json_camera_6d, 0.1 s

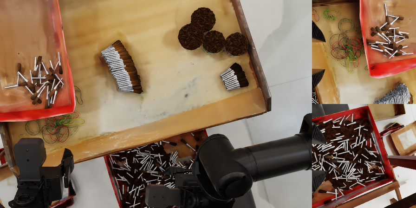R 36 213 1115, -35 3 94, 5 -100 5, 44. L -232 117 950, -1 -38 93, 100 0 1, 45. Camera 1062, 1 -5 -100
{"right": {"position": [0.036, 0.213, 1.115], "rotation": [-0.934, -0.064, -0.351, 0.050, -0.998, 0.047], "gripper": 0.044}, "left": {"position": [-0.232, 0.117, 0.950], "rotation": [0.004, -0.926, -0.377, 1.000, 0.000, 0.010], "gripper": 0.045}}

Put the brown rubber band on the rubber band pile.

{"done": true}
